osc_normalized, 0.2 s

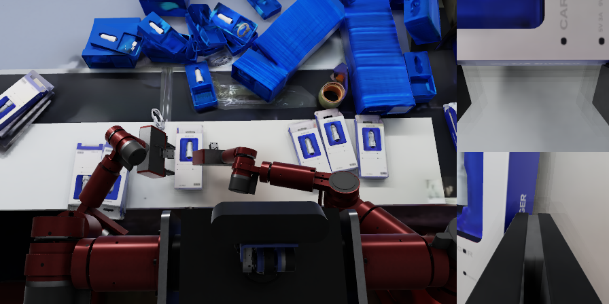R 340 137 36, 17 46 -87, 9 -89 -46, 0. L 341 259 37, 0 -40 -92, -100 1 0, 78. Camera -16 48 1285, 29 1 -96, -1 -100 -1

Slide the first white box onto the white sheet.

[0.001, -0.001, -0.030, 0.013, 0.000, 0.013, 1.00, 0.001, -0.011, -0.036, 0.000, -0.001, 0.012, -1.00]
